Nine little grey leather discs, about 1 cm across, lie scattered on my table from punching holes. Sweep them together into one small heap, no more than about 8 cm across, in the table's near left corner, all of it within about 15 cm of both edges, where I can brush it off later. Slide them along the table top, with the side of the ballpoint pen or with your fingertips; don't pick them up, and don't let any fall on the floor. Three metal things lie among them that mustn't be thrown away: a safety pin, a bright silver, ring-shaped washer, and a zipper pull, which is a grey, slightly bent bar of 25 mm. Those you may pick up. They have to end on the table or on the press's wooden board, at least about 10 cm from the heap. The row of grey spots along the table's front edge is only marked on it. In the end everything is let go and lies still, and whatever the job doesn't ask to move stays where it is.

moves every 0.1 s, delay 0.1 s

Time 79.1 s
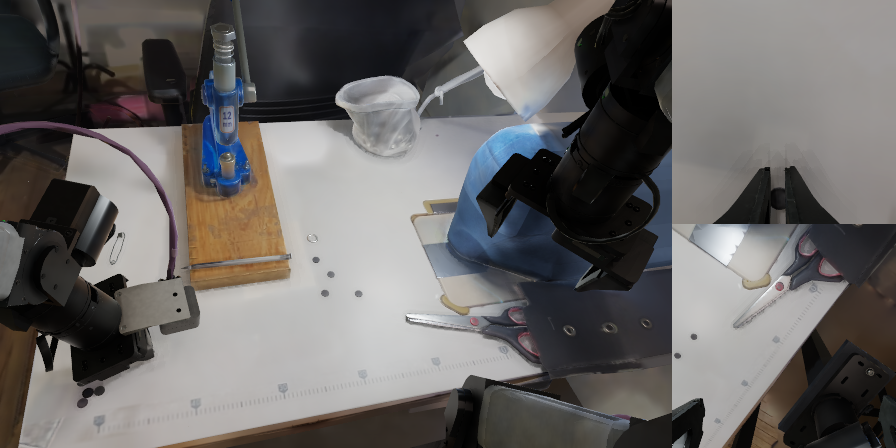C548 R562587320509599511577500436089 L459639314532593517538504408007

L472509467493501505500
L475509468492501505500
L482509471492502505500
L487509473492501504500
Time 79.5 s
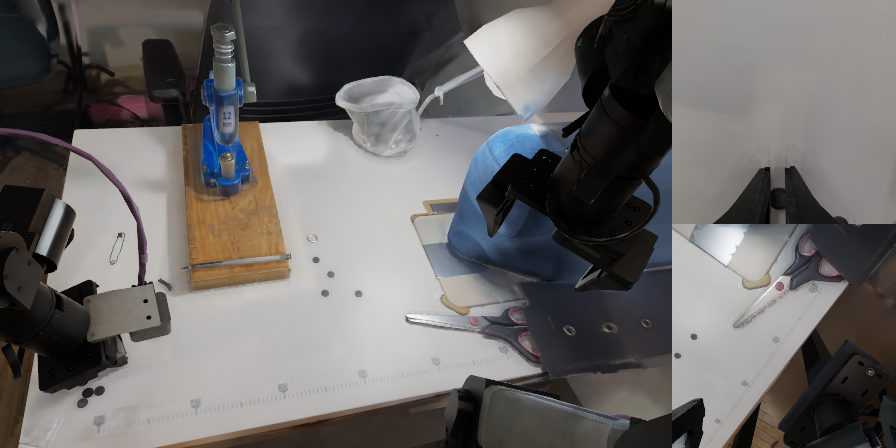C548 R562587320509599511577500436089 L453639312532593517537504407007

L491503474492501504500
L492497475492500504500
L498489478492499504507
L505482485494499503507
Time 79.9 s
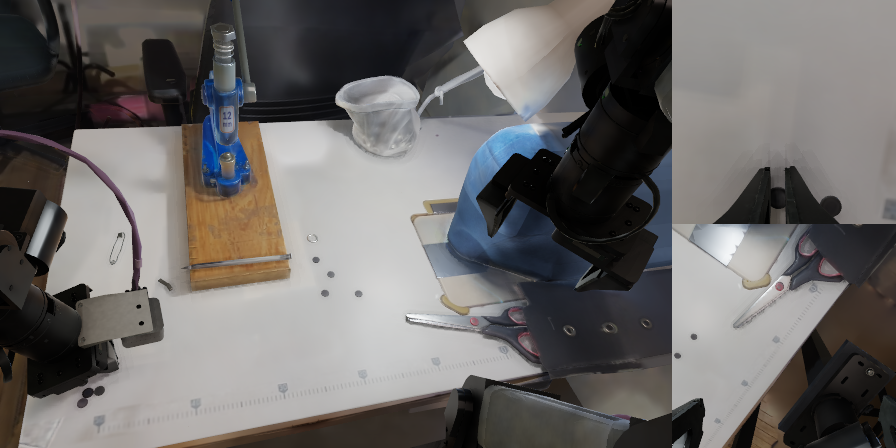C548 R562587320509599511577500436089 L452639308529595513536502407009

L506483492497499502500
L503487497
L499494495498497501500
L498496494498497500500
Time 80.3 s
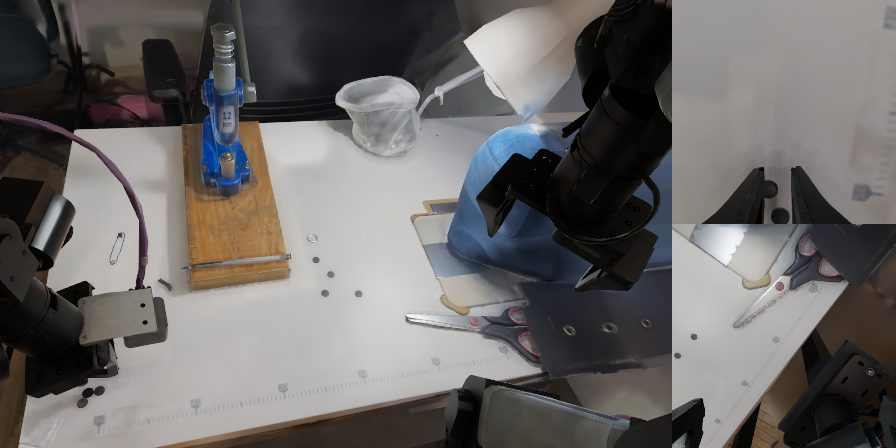C548 R562587320509599511577500436089 L454636308528595511535500406013

L499496497
L499496498
L499496499
L499497500
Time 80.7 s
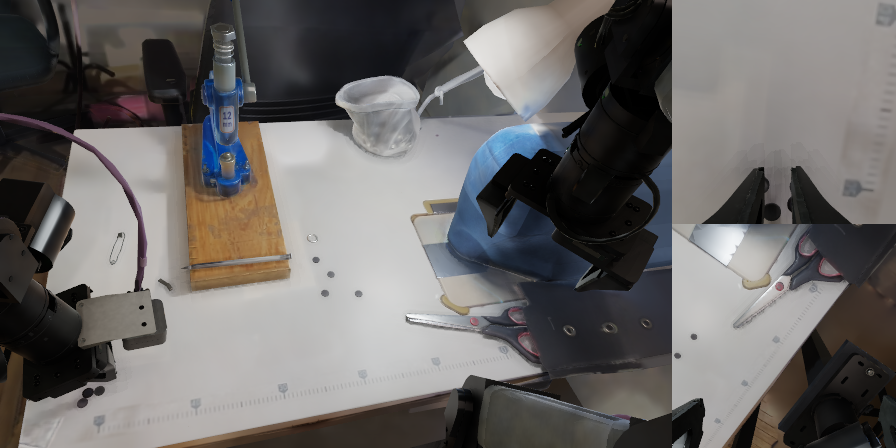C548 R562587320509599511577500436089 L454635307528596510537499407013

hold
hold
hold
L511496506500499500496
L521493512
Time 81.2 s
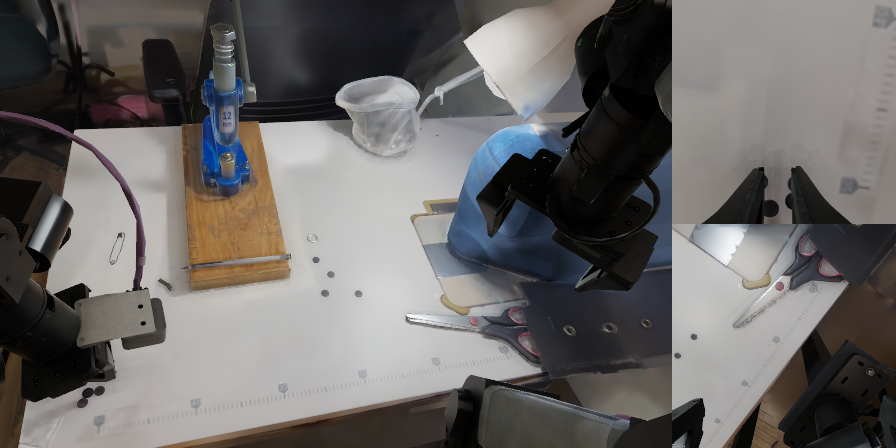C548 R562587320509599511577500436089 L454634307528596510538499407012

L532493519500498500500
L536496522499496500500
L535500521498494501500
L535501523499493501500
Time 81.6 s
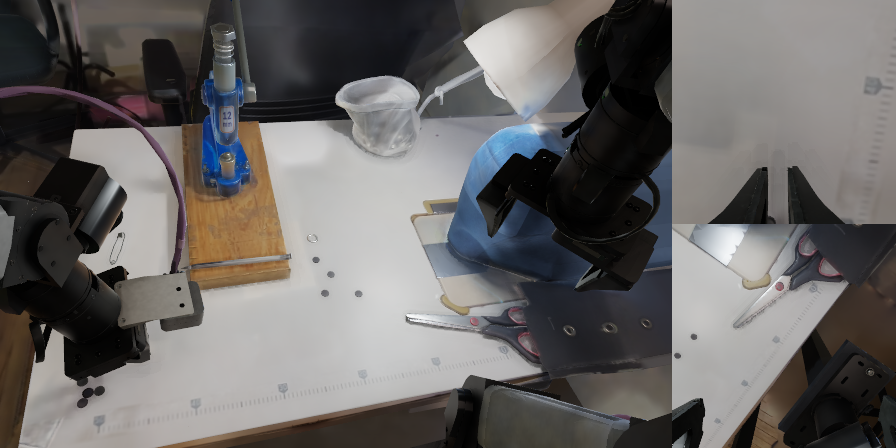C548 R562587320509599511577500436089 L467631313527596510536499407010

L536501525500493501500
L536501526501493500500
L537502526501494500500
L537503526501494500500
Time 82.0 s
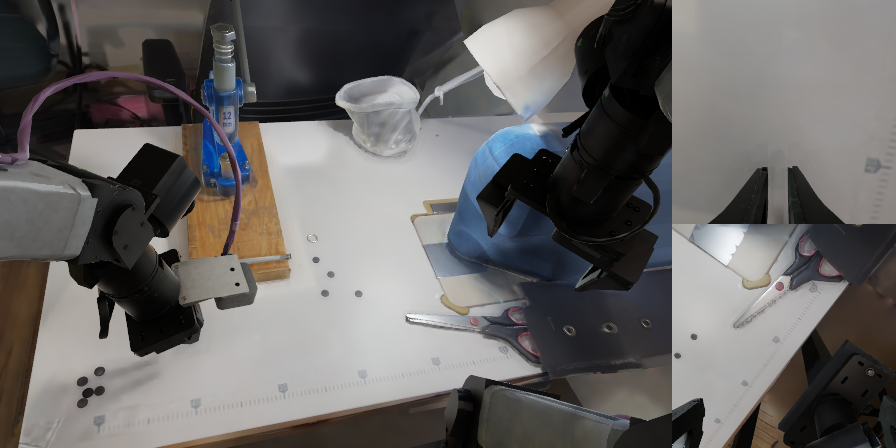C548 R562587320509599511577500436089 L478631319527596510539499408009

L537503526501495500500
L538504526501495500500
L538504526501495501500
L538504526500495501500
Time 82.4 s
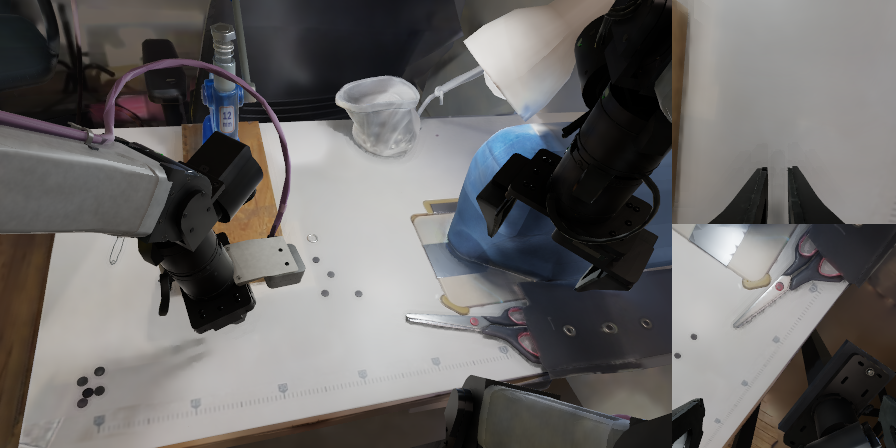C548 R562587320509599511577500436089 L490630326527596512542500409009

L537505525500495501500
L535507522499495501500
L531509518499496502500
L523510513498497502500
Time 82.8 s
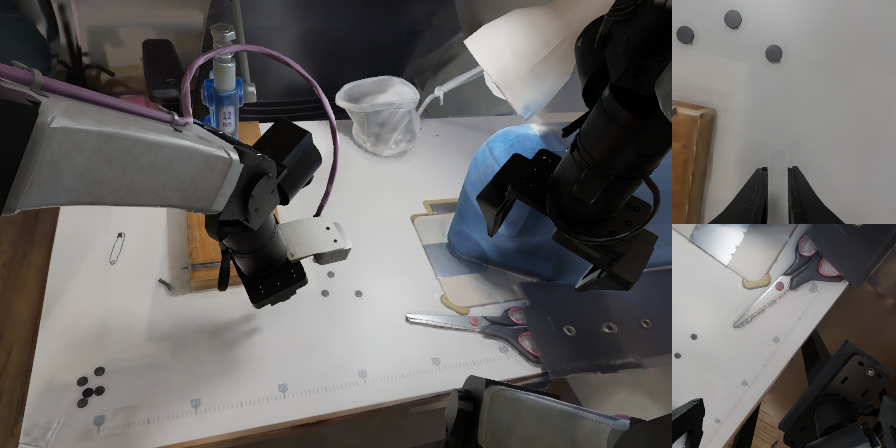C548 R562587320509599511577500436089 L503630335527595514544500410009

L518510510498497502500
L514510509498497502500
L514511508499498502500
L513511507
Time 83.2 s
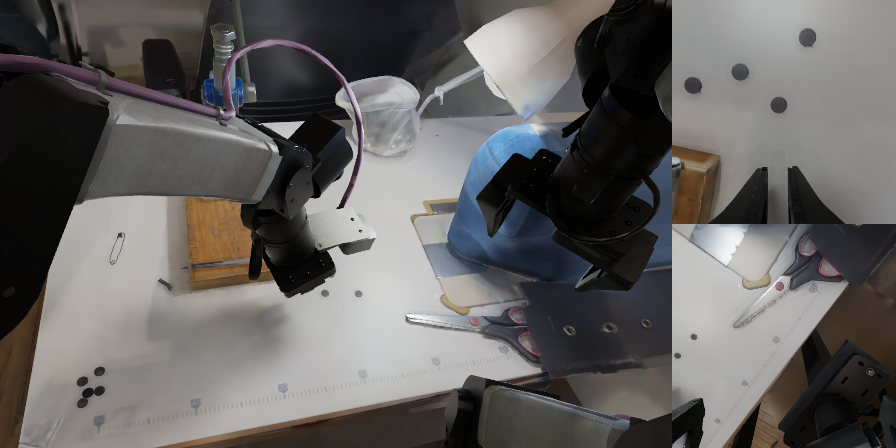C548 R562587320509599511577500436089 L509630338527595514547500412009

L511512505
L509511505
L508511505
L508511505499499502500
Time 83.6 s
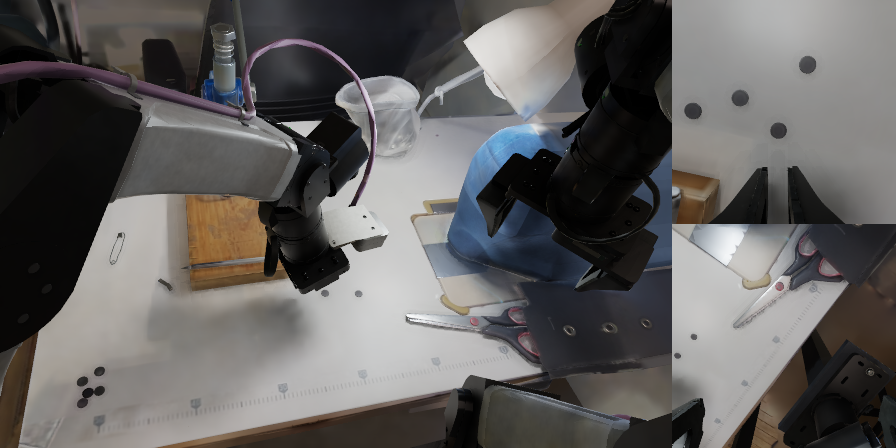C548 R562587320509599511577500436089 L513630340527595514547500412009

L509511505
L507511504
L504511502
L502511501
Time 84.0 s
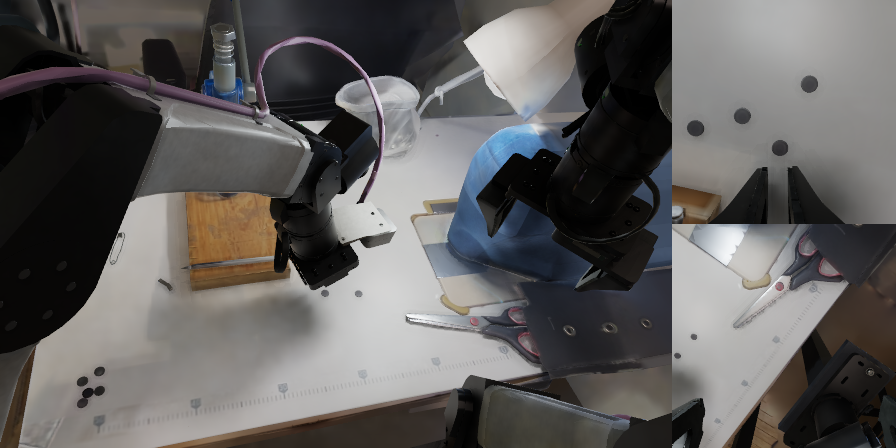C548 R562587320509599511577500436089 L515630341526595514548500412009

L501511501
L501511501
L501511501
L501511501
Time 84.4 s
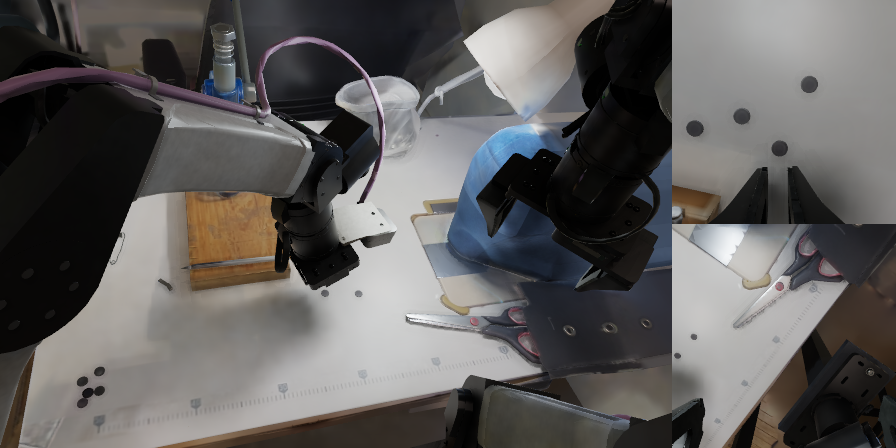C548 R562587320509599511577500436089 L515631341526596514548500412009

L501509501
L502505501
L502500502
L502498503
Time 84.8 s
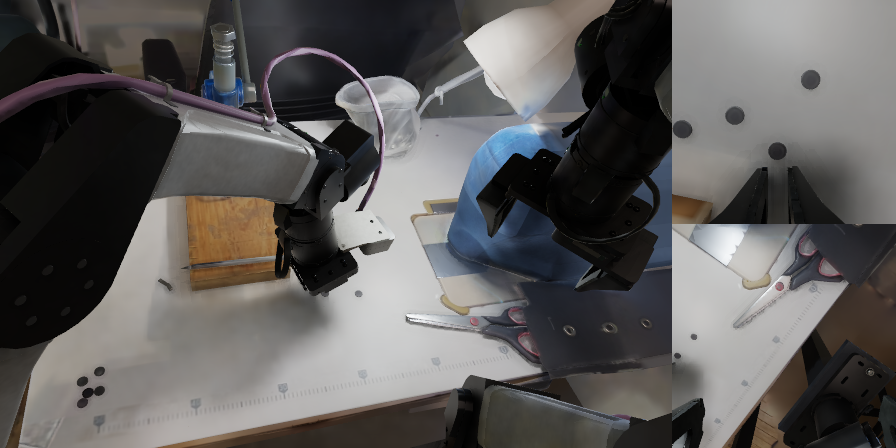C548 R562587320509599511577500436089 L515634341524596513548499412009

L501499502
hold
hold
hold
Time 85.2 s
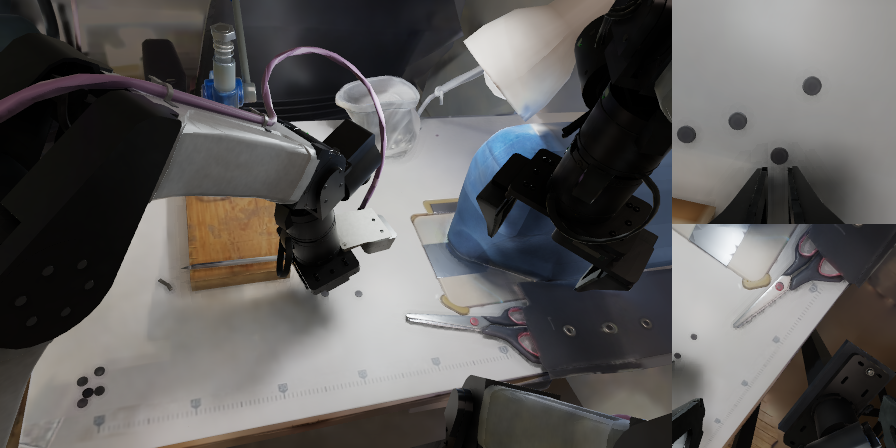C548 R562587320509599511577500436089 L515633341525596513548500412009

hold
L508504504
L516507508
L518513509
L514519504
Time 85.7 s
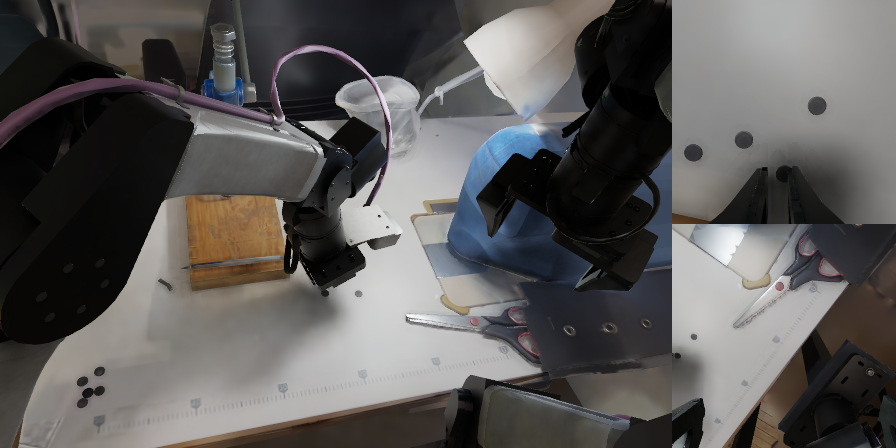C548 R562587320509599511577500436089 L519634344526595515547501412009

L505519499
L501515499
L500509500
L500507500
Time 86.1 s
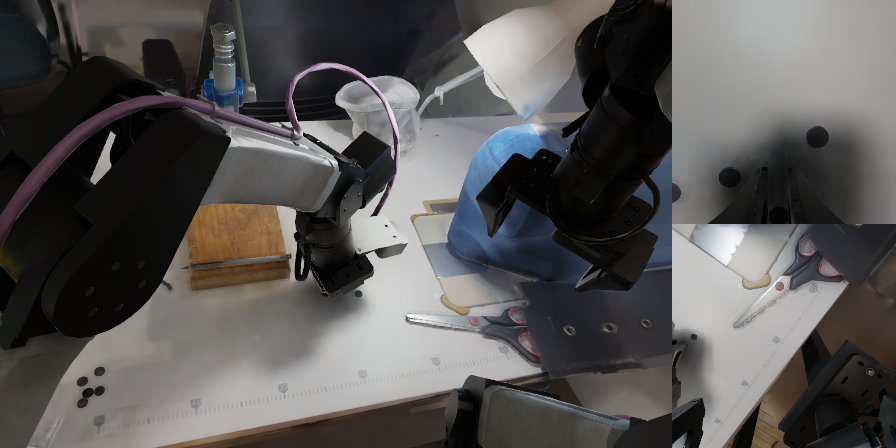C548 R562587320509599511577500436089 L521639344525596514547500412009

L499508498
L498508497
L497508496
L497508496
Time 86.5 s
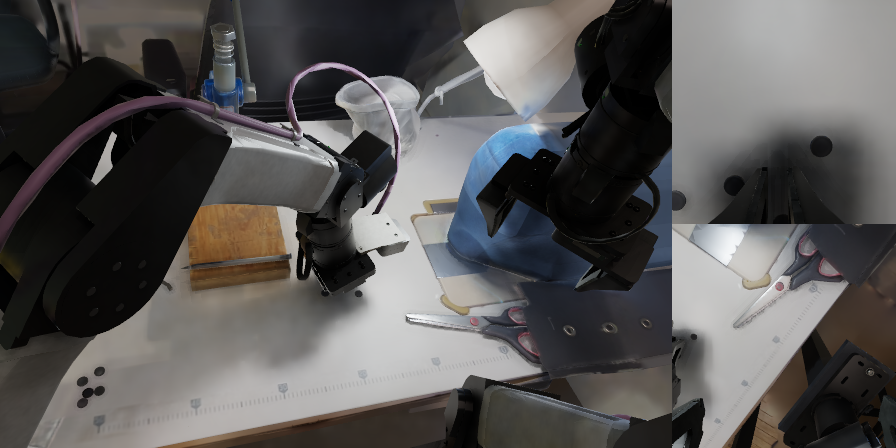C548 R562587320509599511577500436089 L521639345526595515547501412009

L494508494
L491508493
L486508490
L482507487
L476508482
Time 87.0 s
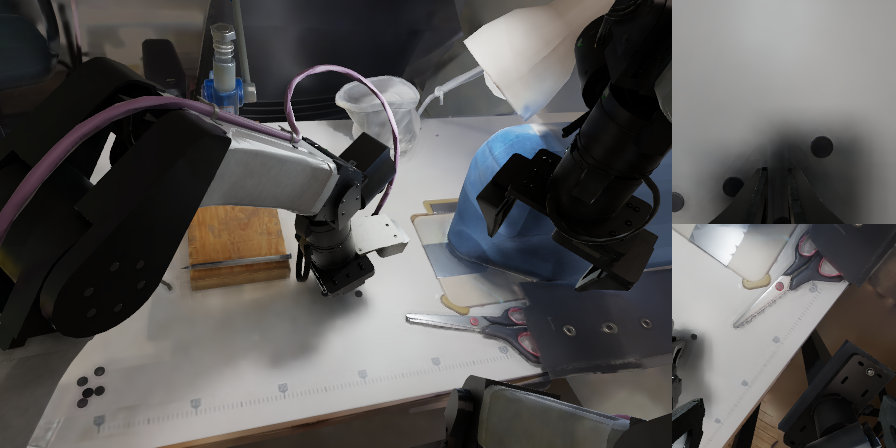C548 R562587320509599511577500436089 L521639345528595517547502412009

L471508478497500503500
L465509476495500504500
L463510476495500504500
L463510476495501505500
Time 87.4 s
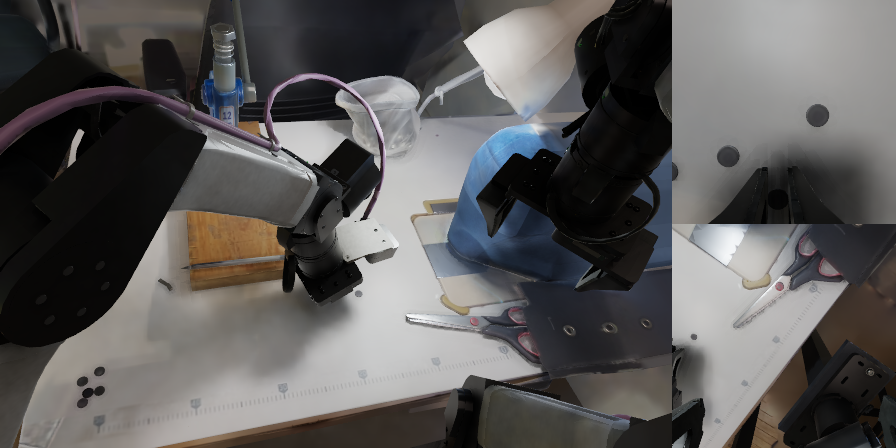C548 R562587320509599511577500436089 L516639342529594518548502413009

L462511475495501505500
L462511474495502505500
L461511473494502506500
L461511473494502506500
